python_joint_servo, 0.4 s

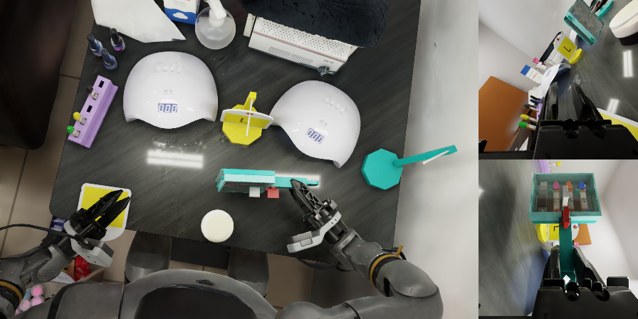R joints -44 -73 107 7 -31 -13 -70, 231 -150 88, 64 77 -7, 13 -2 99, 18. L joints 38 59 -9 1 33 -55 34, 150 167 90, 79 -61 -2, -40 -49 -77, 20. Camera 146 30 859, 15 -9 -99, 17 -98 11
right.servo_j([-0.761, -1.275, 1.864, 0.114, -0.535, -0.223, -1.216])
right.gripper.move(0.018)
left.servo_j([0.666, 1.026, -0.154, 0.014, 0.583, -0.964, 0.591])
left.gripper.move(0.020)

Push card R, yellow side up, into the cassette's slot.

right.gripper.move(0.000)
left.servo_j([0.980, 0.792, 0.051, -0.063, 0.951, -0.774, 0.813])
